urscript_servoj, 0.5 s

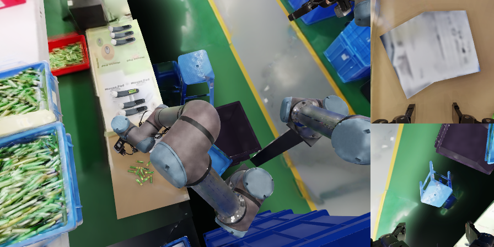R joints 45 -126 111 -95 -70 -40, 378 -296 517, 48 1 -88, 0 100 1, 88. L joints 103 -52 108 -145 -90 -53, 532 505 14, 0 0 -100, -92 40 0, 54. Camera 109 510 1147, 28 -24 -93, -64 -77 0
servoj([0.7935, -2.2039, 1.9408, -1.6606, -1.2221, -0.6997]) # right
rq_move(0) # right
servoj([1.8050, -0.9119, 1.8839, -2.5327, -1.5723, -0.9168]) # left
rq_move(97) # left

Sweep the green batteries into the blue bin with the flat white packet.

servoj([1.7283, -0.9651, 2.0120, -2.6077, -1.5731, -0.9935]) # left
rq_move(114) # left
